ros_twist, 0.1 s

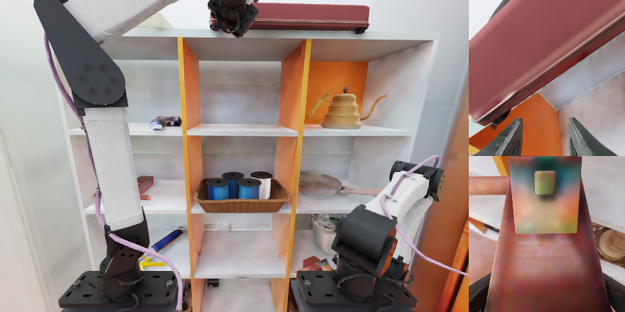R 239 -350 84, 68 32 -66, 40 -92 -4, 63. L 290 15 890, 100 1 -6, -3 -80 -61, 33. Camera -299 13 676, 97 -1 -24, -1 -100 1

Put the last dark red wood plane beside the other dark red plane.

right_twist: {linear: {x: -0.060, y: 0.094, z: 0.052}, angular: {x: 0.06, y: 0.08, z: 0.31}}
right_gripper: {position: 0.022}
left_twist: {linear: {x: 0.000, y: 0.000, z: 0.000}, angular: {x: 0.00, y: 0.00, z: 0.00}}
left_gripper: {position: 0.034}
